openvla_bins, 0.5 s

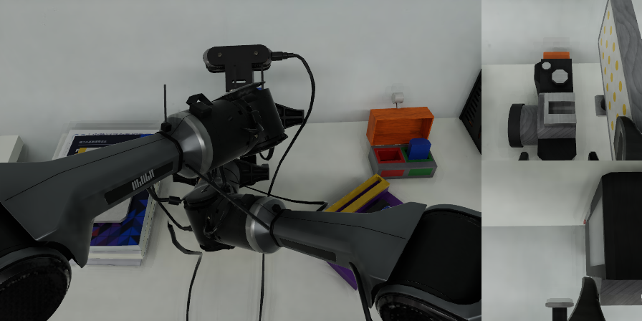R -29 -2 683, 1 -31 95, -100 2 2, 54. L 15 -66 624, 3 -11 99, 100 -3 -4, 14. Camera 581, -4 -67 -74

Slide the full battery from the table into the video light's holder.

129 125 138 128 128 128 139 123 131 132 129 128 128 0
